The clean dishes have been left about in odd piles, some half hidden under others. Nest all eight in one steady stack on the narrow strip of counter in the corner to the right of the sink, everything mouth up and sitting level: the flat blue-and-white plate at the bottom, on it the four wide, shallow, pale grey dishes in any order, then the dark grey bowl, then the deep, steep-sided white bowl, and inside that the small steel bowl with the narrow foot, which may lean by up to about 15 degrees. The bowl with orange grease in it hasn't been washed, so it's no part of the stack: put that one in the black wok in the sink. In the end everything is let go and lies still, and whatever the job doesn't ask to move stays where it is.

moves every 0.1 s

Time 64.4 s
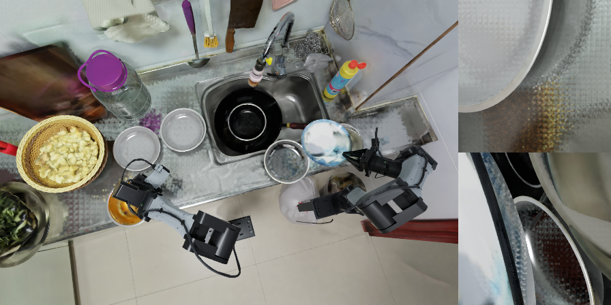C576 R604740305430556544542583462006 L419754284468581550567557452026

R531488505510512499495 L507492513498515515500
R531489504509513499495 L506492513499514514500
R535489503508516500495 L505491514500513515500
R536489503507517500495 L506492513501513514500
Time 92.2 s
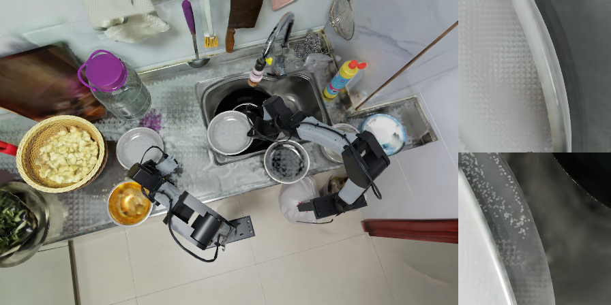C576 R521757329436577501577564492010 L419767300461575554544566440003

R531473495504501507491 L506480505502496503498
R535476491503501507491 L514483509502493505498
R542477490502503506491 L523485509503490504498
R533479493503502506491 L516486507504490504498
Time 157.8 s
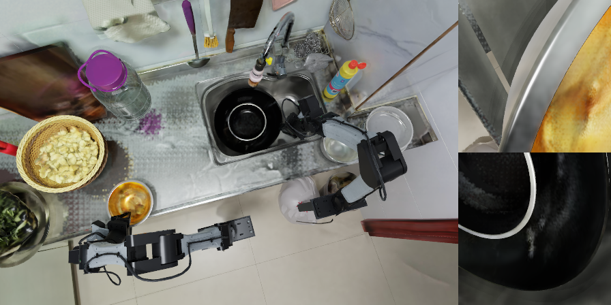C576 R554771339453586516574549454017 L405765246508585552508448585064

R480526522508504487500
R487522518506505488500
R491519518506506488500
R492515520507506490500
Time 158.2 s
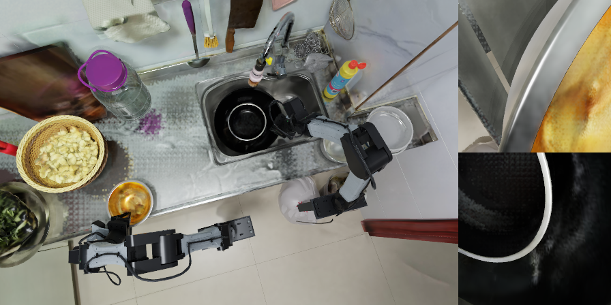C576 R546778342458589518578546456017 L405765246508585552508448585064

R492514519507505490500
R496513517506505491500
R498510517506505492500
R499508516506505492500
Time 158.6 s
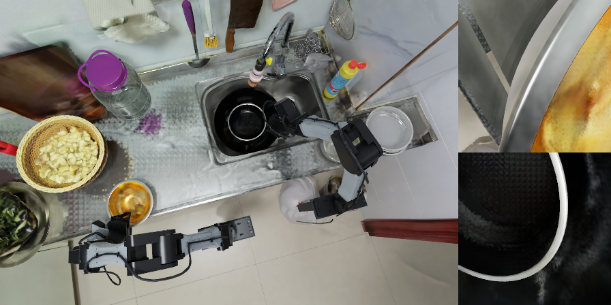C576 R542782343461590520579543457017 L405765246508585552508448585064

R499507515506504493500
R500507515506504493500
R500507514506504493500
R500506514506504493500
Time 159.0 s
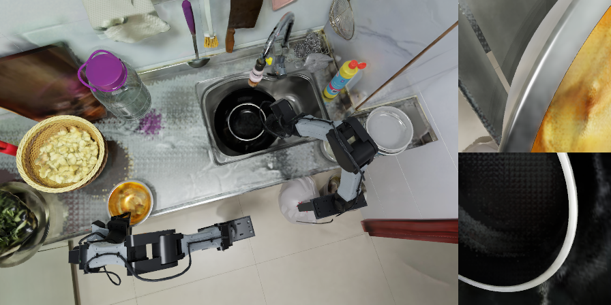C576 R540784344463590521580543458017 L405765246508585552508448585064

R501505513506504494500
R504503514505505494500
R506502513505505494500
R506502512505505494500
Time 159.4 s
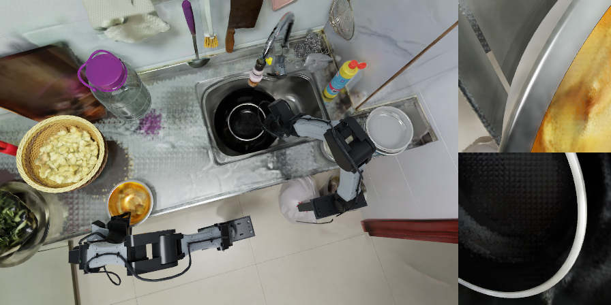C576 R539784345463590522580543459017 L405765246508585552508448585064

R506502511504504494500
R506502510504504495500
R506502510504504495500
R506502510504504495500
R507502510504504495500
R507502510504504495500
R507502510504504495500
R507502510504504495500
R507502510504504495500
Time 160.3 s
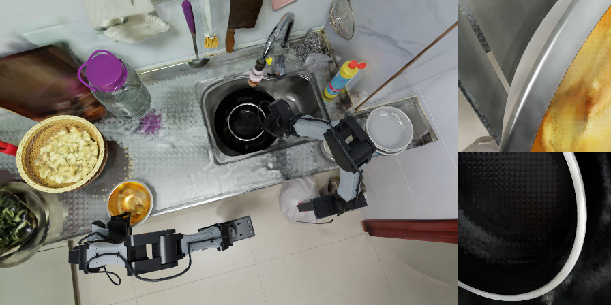C576 R539785345465591523581542458017 L405765246508585552508448585064

R506502509504504495500
R504501507503503496500
R502500505502502497500
R501499504
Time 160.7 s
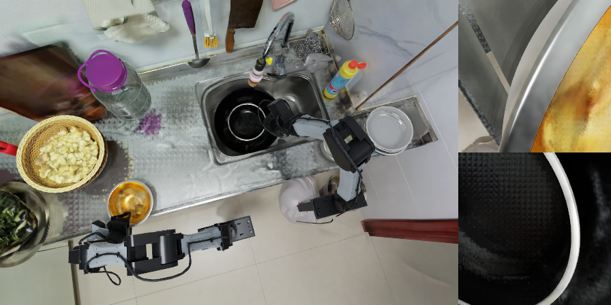C576 R540785347468591526581541457017 L405765246508585552508448585064

R501500502
hold
hold
hold
R501511501501500498529
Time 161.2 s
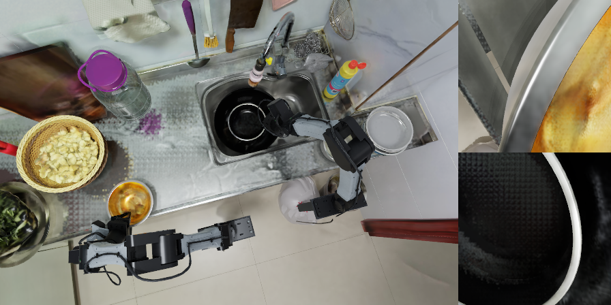C576 R540785348468591527581541457025 L405765246508585552508448585064

R500522502501500498529
R500529502501500497513
R501532501501500496500
R499528502501500497500
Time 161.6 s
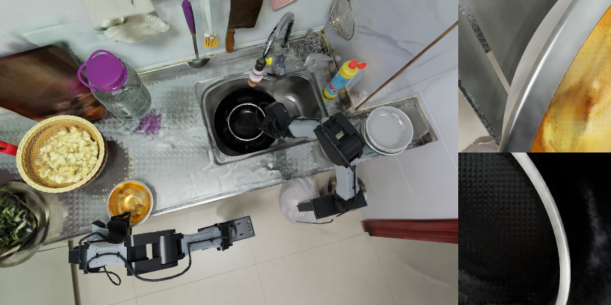C576 R539795348470591527582539458046 L405765246508585552508448585064

R498524504
R496518506
R494514508
R495508506
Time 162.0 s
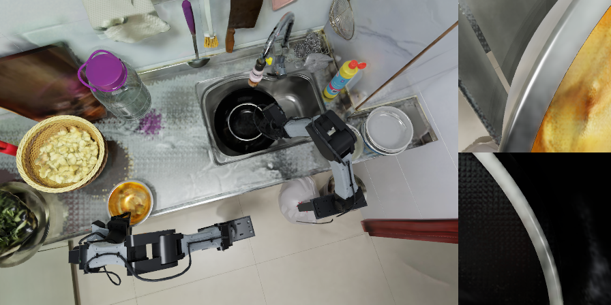C576 R538801350471592527582538458046 L405765246508585552508448585064

R495507505
R495507505
R495508505
R497505502
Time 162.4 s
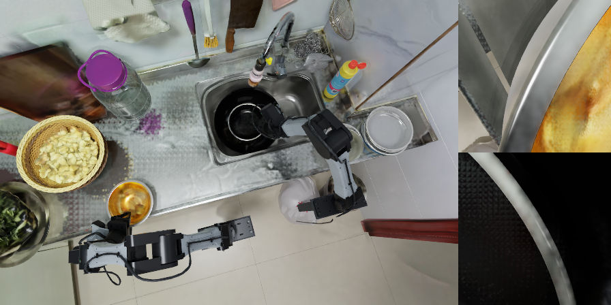C576 R537804351471592528582538458046 L405765246508585552508448585064

R498505502
R497505504
R496507504
R496507504
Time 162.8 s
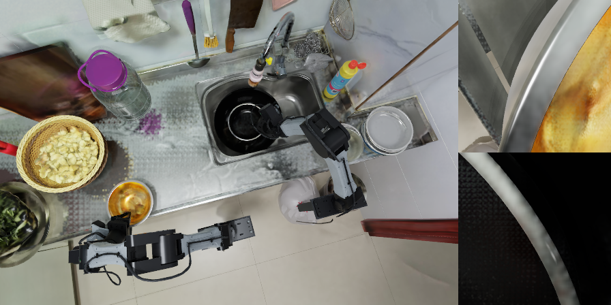C576 R536806352471592528582538458046 L405765246508585552508448585064

R497504503
R499502502
hold
hold
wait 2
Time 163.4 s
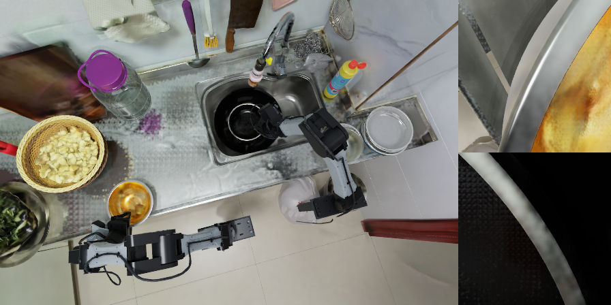C576 R535806352471592528582539458046 L405765246508585552508448585064

hold
hold
R501501499500500499460 L499500500500500500460
R503502498500500500460 L499500500500500500460
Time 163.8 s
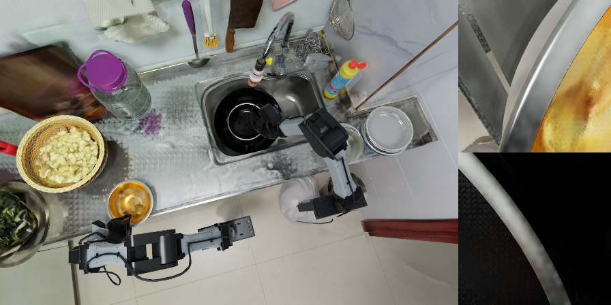C576 R535806352471591528582539458014 L405765246508585552508448585033

R504503497500500500478 L499500500500500500460
R508504496500500499495 L499499500500500501476
R512505495 L499499500500500501492
R513506493498501497500
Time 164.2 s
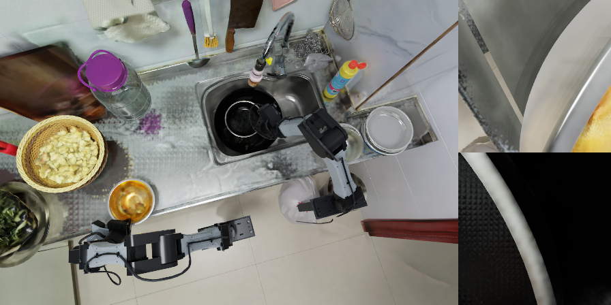C576 R533806353469590530582542460004 L405765246508585552508447585003

R513502493498501497500
R513498493497501497497
R516481492497501497497 L501483501
R518464491498500497497 L503467503
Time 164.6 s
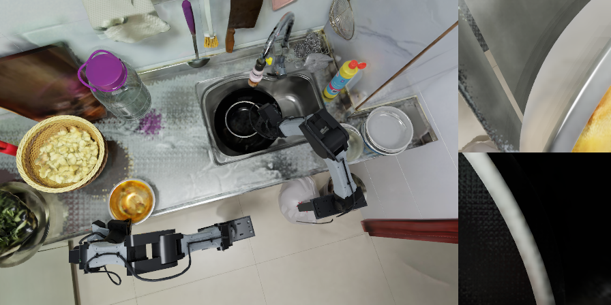C576 R534803352470591528582540460003 L406765247510585552506447585003

R526457490 L507466514499502502498
R529456494501499500498 L505467525499503507498
R530451499503498503499 L510471533499503508498
R522459502503497503498 L512479526500501504498
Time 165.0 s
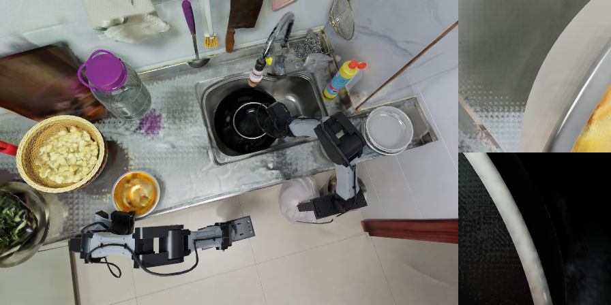C576 R543793348474593527583536458003 L411759255512585551512448585003

R521461498502496504499 L515486526500501502498
R523462493501495503499 L517489528501501502498
R528458490501495504499 L522487535501502503498
R521462496503495505499 L516485528501501503498
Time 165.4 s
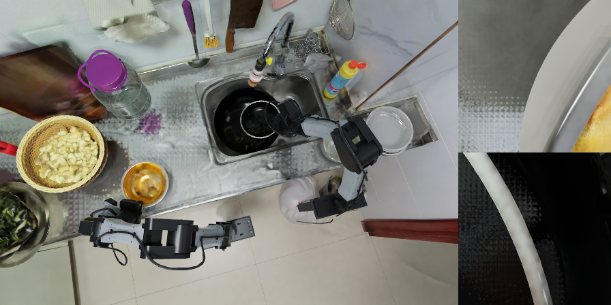C576 R551784346473593526584536459003 L418759264515586549515449585003

R520462495503495505499 L515485528501500503498
R523463491501494504499 L516487530502500502498
R528460488500494504499 L522488535502501502498
R520465494502495504499 L517487528
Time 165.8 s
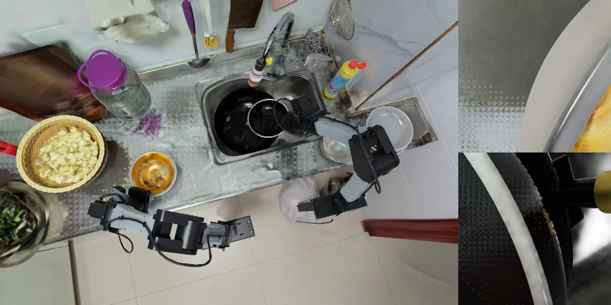C576 R559774344471593524585536461003 L424759274516586548519449584003

R519465494503494505499 L518486527502499502498
R522465490502494504499 L519486529502499502498
R527461488501494504499 L525487534502500501498
R520466492503495505499 L519487526
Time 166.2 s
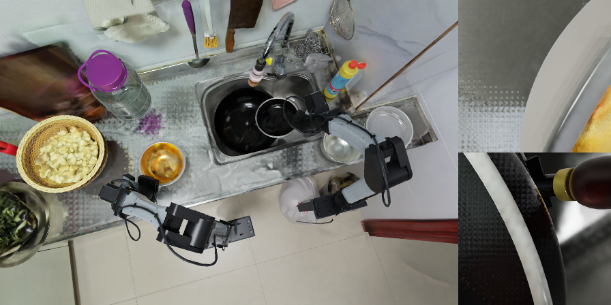C576 R566766342471593523585536462003 L431758283517586548522450583003

R518466493503494505499 L519488525
R520465490502494505499 L521488527502498502498
R524461491503495505499 L527487531
R515462499506495506499 L520487523
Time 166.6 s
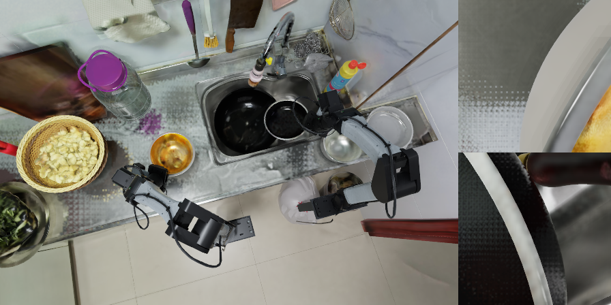C576 R575759337470594519586535463003 L440757293518586548524449582003

R516461499507496507499 L519488522501497501498
R520460495506497506499 L521489524501497501498
R526457491505499506499 L527489528
R517462497507499506499 L521488521
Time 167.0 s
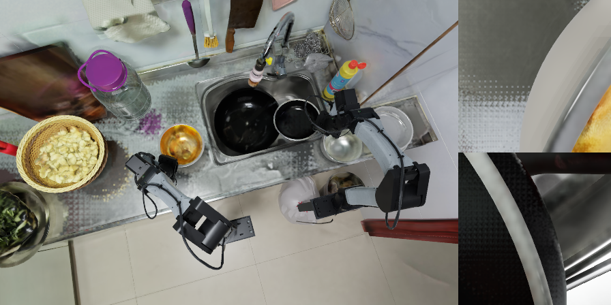C576 R584750334469593519585536461003 L449756302519586548525449582003

R518465496508500506499 L520488520501496501498
R522467490506503506499 L522488522501496502498
R529466486505505506499 L528488526501497502498
R521469491506503506499 L521488520501496502498
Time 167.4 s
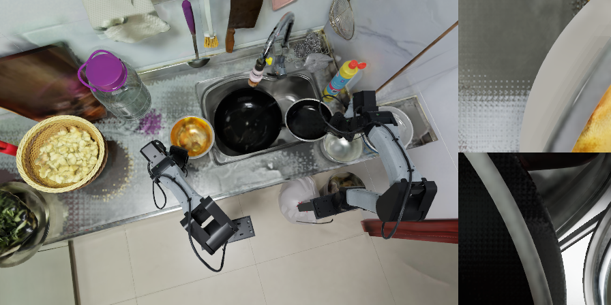C576 R592745330469593521582537456003 L457755308519586547527449582003

R520473491507505505499 L519489519501495501498
R522475488507507505499 L521490521501495502498
R527475483506510505499 L527489526501496502498
R519480486505507505499 L520489519501496502498
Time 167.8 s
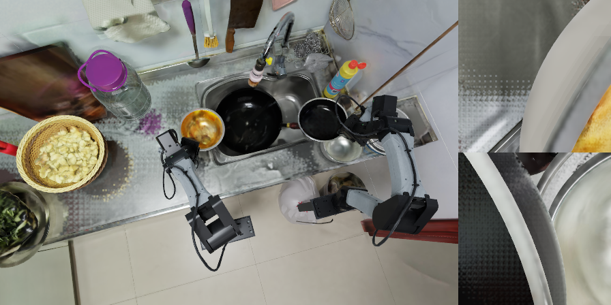C576 R602738326471592527575539447003 L469755317520586546527450582003

R517485486505507505499 L519491519501495502498
R518487484505509505499 L520493522502494503498
R522487481505512505499 L527495526502495502498
R514491483504508505499 L519497519501495501498
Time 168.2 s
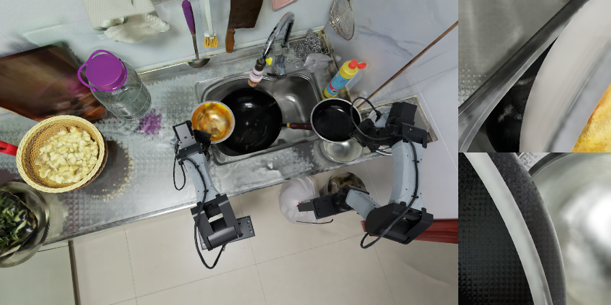C576 R611735321474591533567542438003 L478754324519586548528449581003

R512495483503508505499 L518504517500494501498
R512497482503509505499 L519509520500494502498
R516497480503511505499 L526513522499495501498
R510497484503508505499 L519511515498495501498
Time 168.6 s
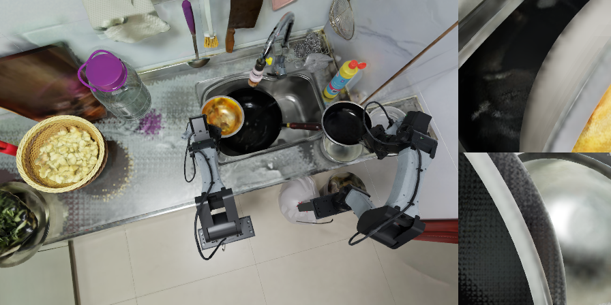C576 R618734316478590537557542429003 L488758330519586548528449581003

R509498486503508505499 L517514514499494501498
R510499485504509505499 L517515517501494502498
R514499484504511504499 L523520518500495502498
R508498487504507504499 L517518511498495502498
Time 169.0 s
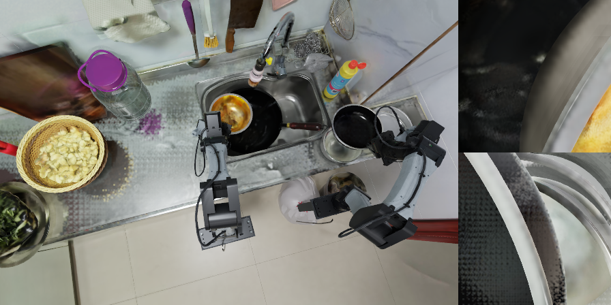C576 R624734313482590539547543423003 L496763335519586548527448581003

R509498489504507504499 L514520511499495502498
R512499489505509504499 L514521514501495502498
R516499488505511504499 L519527514500495502498
R510499490505508504499 L514523508499495502498
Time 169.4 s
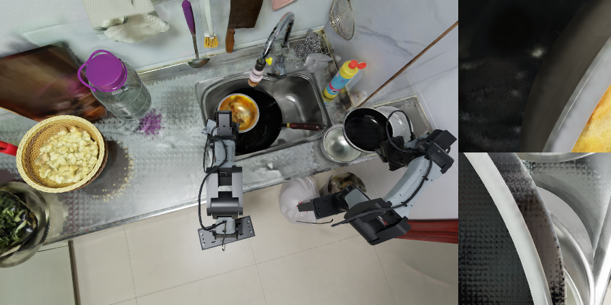C576 R631734309487590542536544418003 L503771339519586548527448581003

R512500493505508504499 L513523508499495502498
R516501495505509505499 L513523512501495502498
R522502495505511505499 L518528514501495502498
R517499499506508503499 L513521511500495502498
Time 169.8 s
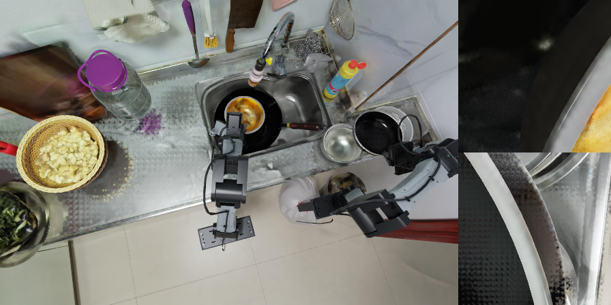C576 R640736305490590543522544413003 L512783341519587546526450583003

R521498508507508502499 L512520513501495502498
R527498516507508502499 L512518519503495503498
R533499520507510503499 L517522522504495503498
R523495515507508503499 L512512520504496502498
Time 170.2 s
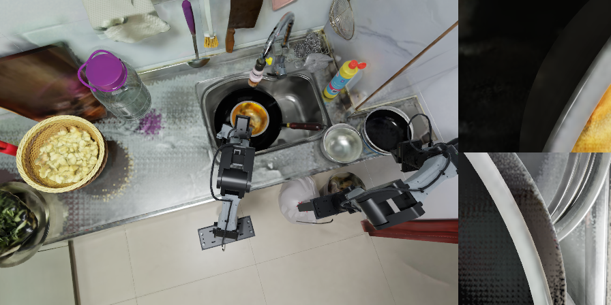C576 R649739309493589545515546412003 L518793341518588544526453584003

R521495518507507503499 L504507520505496502498
R520495522507506502499 L498503522506495502498
R522496524507505502499 L498504521506496502498
R516495521507504503499 L498505517504497502498
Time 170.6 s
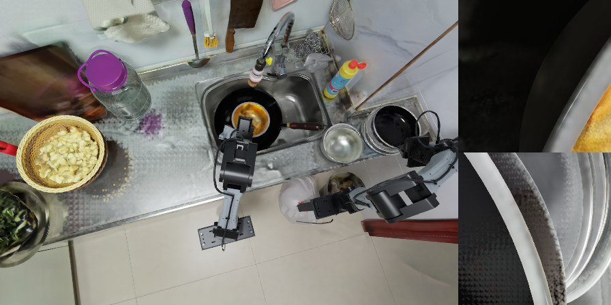C576 R657741313495588547508547412003 L519799342517588544525453584003

R511494519506503502499 L499501517504497502498
R505496515506501502499 L499495518505497502498
R502497512506500501499 L499491519506497502498
R500499510506500501499 L498489519506498502498
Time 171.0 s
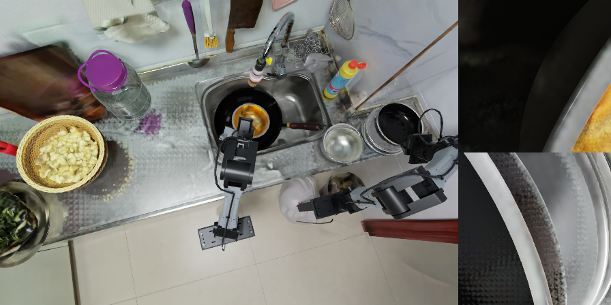C576 R661743316496588548506548412003 L520801342517588544525453585003

R498500509506499501499 L497490518506498502498
R495503507505499502499 L498490518506498502498
R493506505504499503499 L497490518505498502498
R492508505504499504499 L497491516505498502498
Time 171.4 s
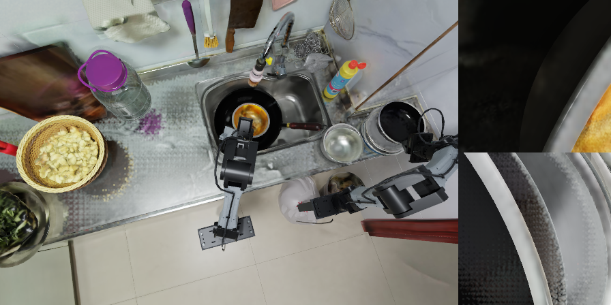C576 R663744318498587549506549413003 L520801342517588545524452584003

R491506504504499504499 L497491517505498502498
R491502503504499504499 L497491516505497502498
R490500503504498504499 L497491516505498502498
R491499503504498504499 L497491516505498502498
